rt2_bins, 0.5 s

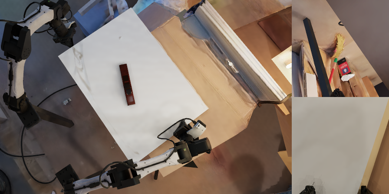R 584 -283 26, 46 55 -70, 33 -84 -44, 34. L 358 355 -9, -1 -54 -84, 79 -52 33, 0. Camera 368 -275 1406, 10 14 -98, 82 -57 0

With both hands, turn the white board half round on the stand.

0 133 128 128 126 126 127 163 115 119 128 127 136 123 255
